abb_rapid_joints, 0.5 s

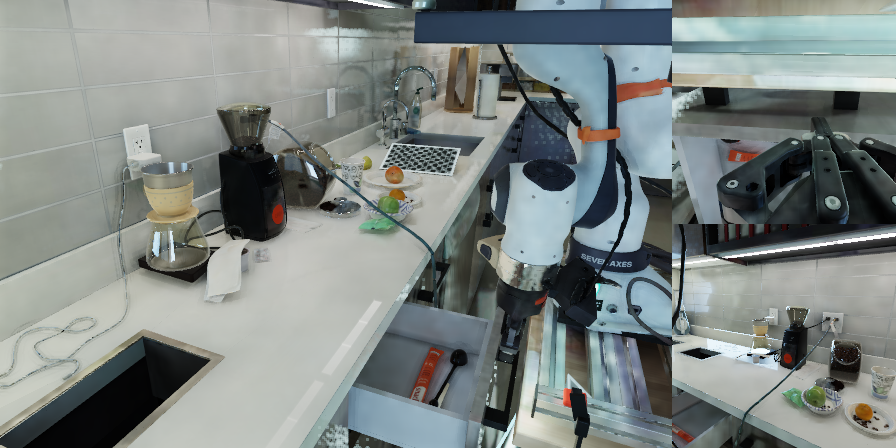R joints 31 5 16 -172 -58 168 105, 132 202 -15, 6 -14 -99, 0 99 -14, 1. Camera 113 935 491, 40 -84 -36, -90 -43 0
MoveAbsJ [31.0,5.3,16.3,-172.4,-58.3,168.5,104.9], vmax, fine, tool0;
g_MoveTo 0.6;

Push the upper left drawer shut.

MoveAbsJ [31.5,7.2,15.5,-171.1,-60.1,168.9,106.8], vmax, fine, tool0;
g_MoveTo 0.5;
